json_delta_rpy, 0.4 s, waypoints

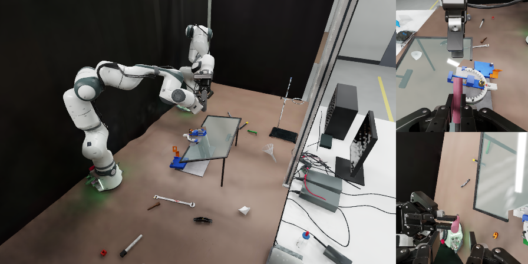R 347 13 407, -11 82 -56, 22 -53 -82, 45. L 331 92 373, 24 -72 -65, -97 -22 -12, 13. Camera 954 -1103 1122, -39 70 -60, 88 48 0

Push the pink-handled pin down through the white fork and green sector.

{"right": {"position": {"x": 0.0, "y": 1.5, "z": 0.5}, "rotation": {"roll": 0.3, "pitch": 0.2, "yaw": 0.2}}, "left": {"position": {"x": 0.3, "y": 0.7, "z": 0.2}, "rotation": {"roll": -0.1, "pitch": 0.0, "yaw": 0.0}, "grip": 0.00}}
